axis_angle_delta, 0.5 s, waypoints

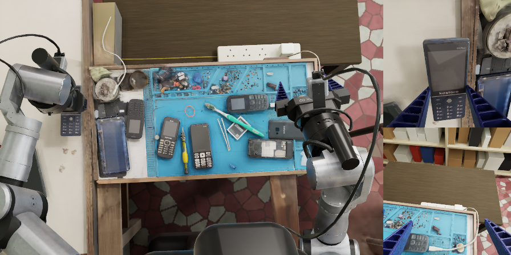R 438 -227 201, 80 11 -59, 15 -99 2, 103. L 409 359 61, -3 -2 -100, -2 -100 2, 52. Camera 225 52 1417, 9 -1 -100, -4 -100 0

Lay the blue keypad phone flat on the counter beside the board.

left position: 1.5 1.5 -2.1; rotation: 0.44 0.03 0.90 0.3; gripper: 1.1
